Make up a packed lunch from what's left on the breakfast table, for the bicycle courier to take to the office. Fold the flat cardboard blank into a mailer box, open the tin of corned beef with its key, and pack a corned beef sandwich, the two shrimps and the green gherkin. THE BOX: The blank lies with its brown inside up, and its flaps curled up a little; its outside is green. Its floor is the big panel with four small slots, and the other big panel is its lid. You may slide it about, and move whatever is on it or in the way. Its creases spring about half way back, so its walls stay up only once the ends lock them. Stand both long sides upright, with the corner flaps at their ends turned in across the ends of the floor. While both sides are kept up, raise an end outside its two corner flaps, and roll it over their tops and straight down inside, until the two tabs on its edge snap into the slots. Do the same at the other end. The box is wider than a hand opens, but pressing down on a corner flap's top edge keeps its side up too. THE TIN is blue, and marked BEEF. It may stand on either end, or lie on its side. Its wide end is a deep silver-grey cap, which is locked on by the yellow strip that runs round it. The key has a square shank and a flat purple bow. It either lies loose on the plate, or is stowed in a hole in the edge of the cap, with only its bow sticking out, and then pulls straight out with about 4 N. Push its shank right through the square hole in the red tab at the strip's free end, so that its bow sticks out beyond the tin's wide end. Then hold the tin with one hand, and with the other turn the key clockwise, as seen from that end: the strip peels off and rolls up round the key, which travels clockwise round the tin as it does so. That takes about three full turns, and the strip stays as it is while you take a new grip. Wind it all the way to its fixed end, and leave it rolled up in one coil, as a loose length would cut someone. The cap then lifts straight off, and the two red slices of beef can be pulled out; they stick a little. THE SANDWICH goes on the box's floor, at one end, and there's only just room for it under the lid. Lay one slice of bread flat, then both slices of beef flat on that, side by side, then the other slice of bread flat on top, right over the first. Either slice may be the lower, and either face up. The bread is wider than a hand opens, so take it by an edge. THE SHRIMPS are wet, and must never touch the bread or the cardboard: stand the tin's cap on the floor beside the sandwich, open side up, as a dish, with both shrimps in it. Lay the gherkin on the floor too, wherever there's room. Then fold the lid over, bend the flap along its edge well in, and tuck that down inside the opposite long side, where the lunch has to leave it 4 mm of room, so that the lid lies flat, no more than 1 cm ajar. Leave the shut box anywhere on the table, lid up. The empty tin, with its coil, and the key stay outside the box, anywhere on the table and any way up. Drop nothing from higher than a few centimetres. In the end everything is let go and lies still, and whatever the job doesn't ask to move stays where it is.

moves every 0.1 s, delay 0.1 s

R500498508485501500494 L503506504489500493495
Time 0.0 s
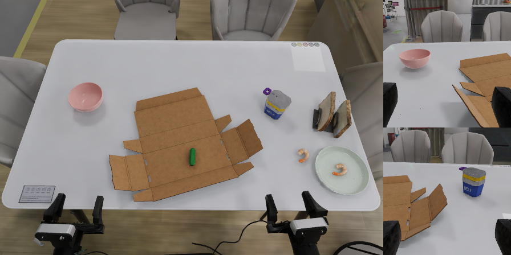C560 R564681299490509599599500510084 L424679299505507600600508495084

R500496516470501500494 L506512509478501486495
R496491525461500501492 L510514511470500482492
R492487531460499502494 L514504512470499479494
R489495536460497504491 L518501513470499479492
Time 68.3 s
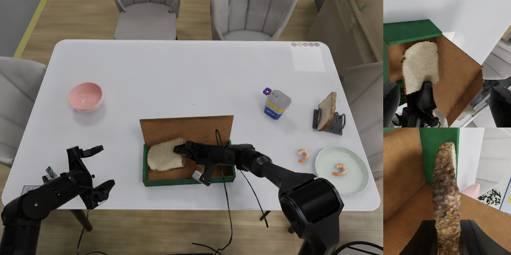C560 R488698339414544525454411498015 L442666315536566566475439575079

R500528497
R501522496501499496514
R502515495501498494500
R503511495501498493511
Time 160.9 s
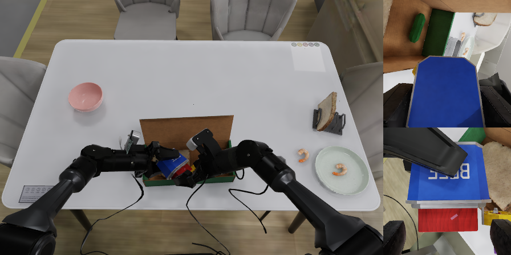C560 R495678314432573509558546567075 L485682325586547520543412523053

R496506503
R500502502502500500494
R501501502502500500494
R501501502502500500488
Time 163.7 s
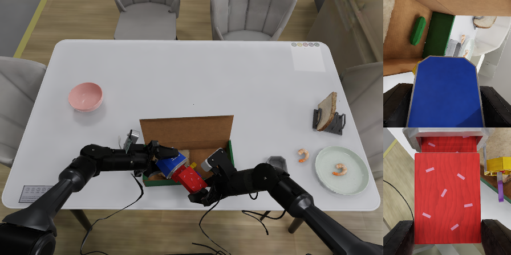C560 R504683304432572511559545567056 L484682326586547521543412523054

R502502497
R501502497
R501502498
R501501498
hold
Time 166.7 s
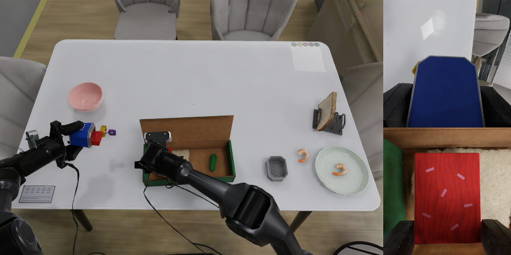C560 R475705329499595530600499504056 L415682348547546575514412545054

R500484507506499501500
R500490504503499501500
R499496502
R499498501
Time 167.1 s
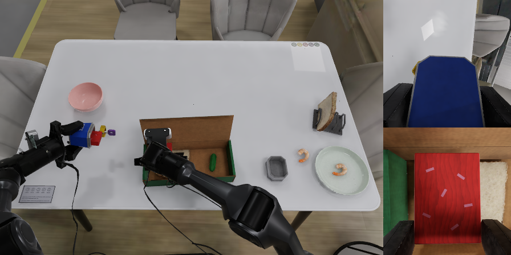C560 R476700331499594535600500505056 L414682348547546575514412545054

hold
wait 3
R499513500500500500507
R499524499
R499524499
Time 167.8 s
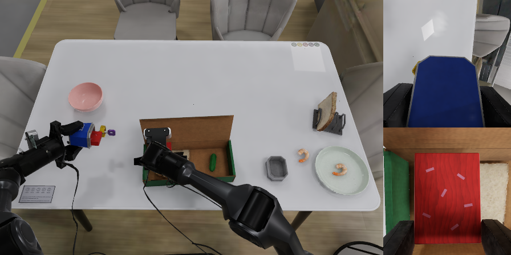C560 R475701331498594535600501505056 L414682348547547575515412545054

R500526498
R500527498
R500527497
R500523497
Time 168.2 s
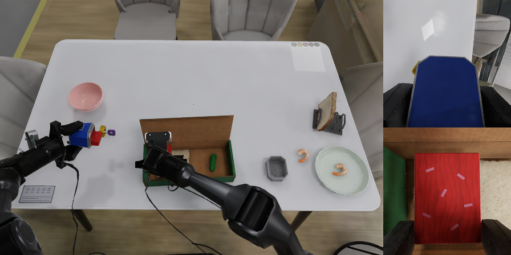C560 R475707331497593536600501505056 L414682348547547575515412545054

R500520497
R500518498
R501518498
R501518498
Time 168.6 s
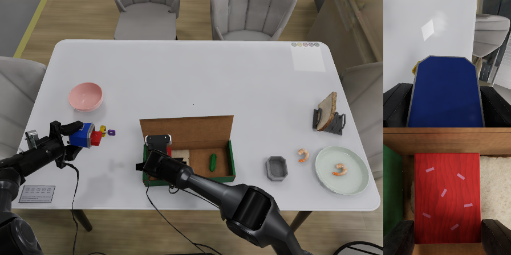C560 R475711331497593536600501505056 L414682348547547575515412545054

R502518498
R502518498
R502517497
R502514498
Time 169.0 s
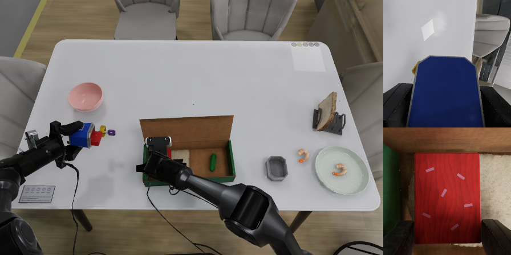C560 R475714331497593536600501505056 L414682348547547575515412545054

R502511498
R502509497499500498514
R502509497499500498510
R502509497
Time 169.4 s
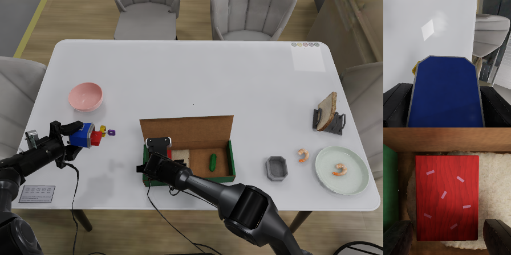C560 R475715331497593536600501506064 L414682348547547575515412545054

R502509497
R502508498
R502506498
R502504499
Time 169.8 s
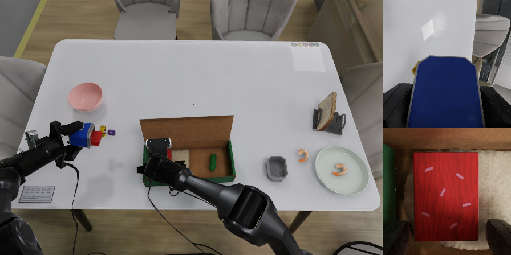C560 R475716331498593536600500505066 L414682348547547575515412545054

R501501499
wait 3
R502485499
R504470498
R505457497
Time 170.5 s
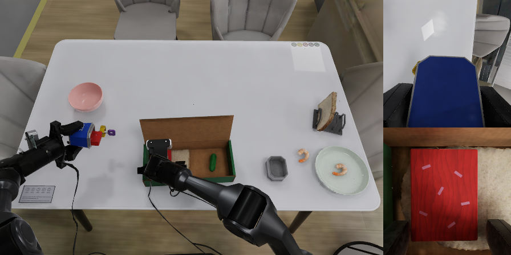C560 R475716331499594535600500505066 L414682348547547575515412545054

R505448496
R512458492495494503500
R520470489491488504500
R525479487488484505500
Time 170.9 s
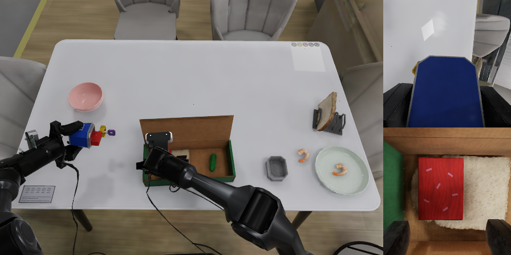C560 R477702329496594534600501509066 L414682348547547575515412545054

R528484488486484506500
R524482487488483509500 L513501492499503499500
R519480485491482512500 L526503485498505499500
R517478484492482514500 L548504473498510499500
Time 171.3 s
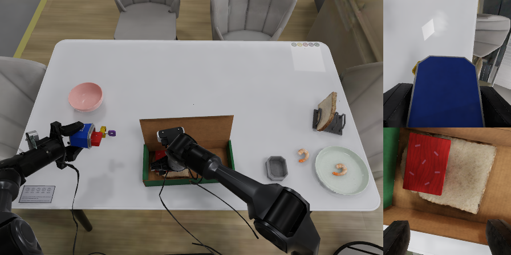C560 R487696325486597519596509526066 L415683346547547574514412546054

R514478484493482515500 L565502466498515499500
R511477485496483517500 L576501465499520499500
R508476485498484519500 L578501467499523499500
R506475485499485520505 L580499471500526499500
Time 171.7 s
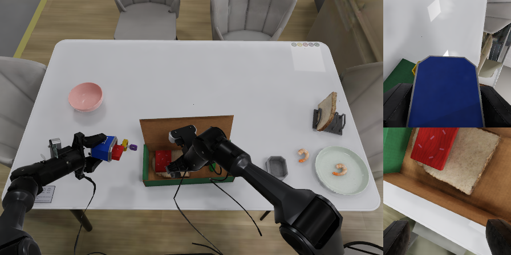C560 R495689321471595510587522544066 L435684337559548564521414545054

R505474486500486521505 L581498475500528499500
R503474488502488522500 L580496479501529499500
R501473490505489522500 L577494483502529499500
R500472491507490522500 L577494486502528499500
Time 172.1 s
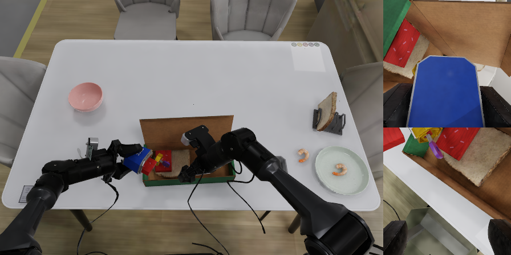C560 R500681316453588506573535559071 L462684329576548543534413536054

R499472492507491523500 L580494486502529499500
R495480496503494518500 L555495489502520499500
R491488499500498512500 L528497494501510499500
R489494501497501509500 L509498497500503499500
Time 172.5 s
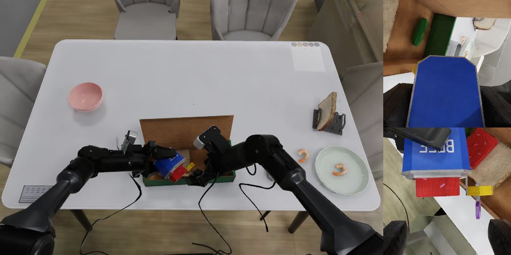C560 R503674314439579507560539570071 L483683325586547521542413523054

R489497501496502507500 L504497499
R489497502495502507500 L502496500
R489496502495502507500 L502496500
R490497502496502506500 L502497500
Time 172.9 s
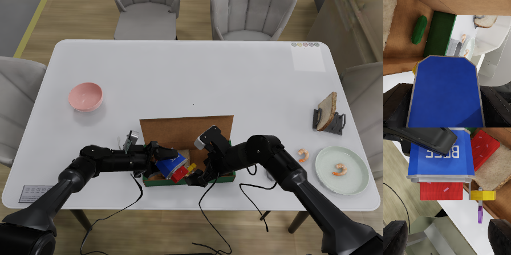C560 R503673314438578507559541570071 L484683325586547521543413523054

R492498501497501505500 L502498499
R494498501498501504500 L502498499
R496499501 L502499499
L501499499
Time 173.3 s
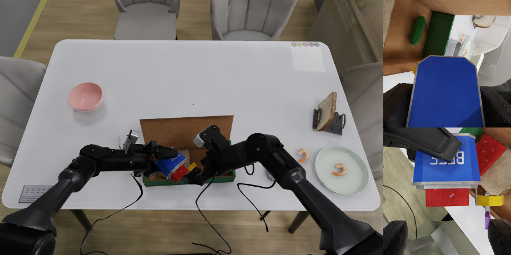C560 R501673314434575506558545568071 L484682326586547521542412522054

hold
hold
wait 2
R492510501502500502500
R483520503504501504500
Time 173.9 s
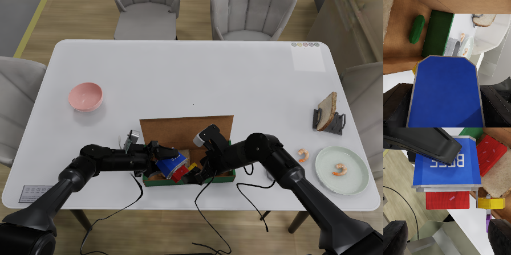C560 R500673314433574506557546568071 L484682325586547520542412522054

R480523503503501503500
R481521501
R483516500
R485515498
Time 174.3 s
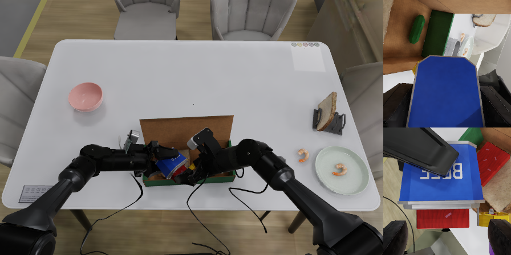C560 R495680316431572510557546568071 L484682325586547520542412522054

R490510497
R495505496
R497501496500498500494
R498501495500498500494
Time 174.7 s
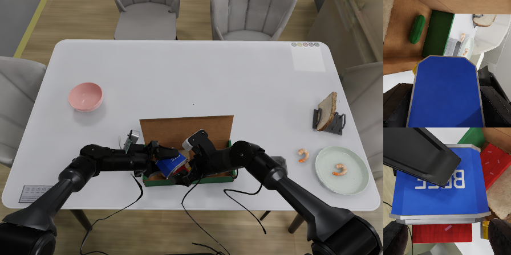C560 R492683317431572510557545568070 L484682325586547520542412522054

R498501495500498499488
R499501495500499499488
R500501496500499499488
R501501498500500499488
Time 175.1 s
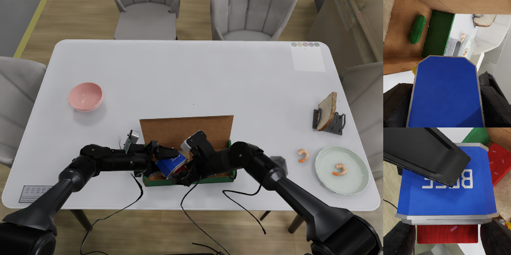C560 R491683316431571509556546569056 L484682325586547520542412523054

R502501499500500499494
R501501499500500499494
R505502495500500499494
R508503492500499499504
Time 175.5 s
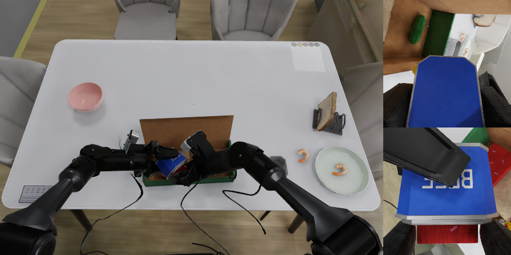C560 R491683316431571509557546568056 L485682325586547520542412522054

R513505488
R515507484
R518509481 L497500503
R520511481 L496501505
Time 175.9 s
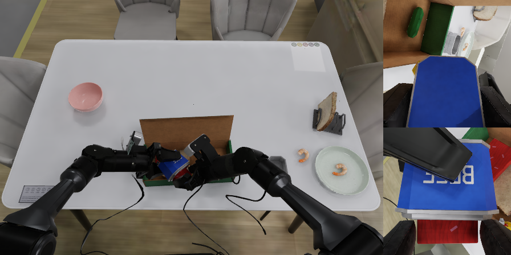C560 R494682313430571511557545569056 L486682324587546517542412522054

R519511482 L496501506
R513509487 L496501506
R511508489 L496501506
R510507490 L496501505
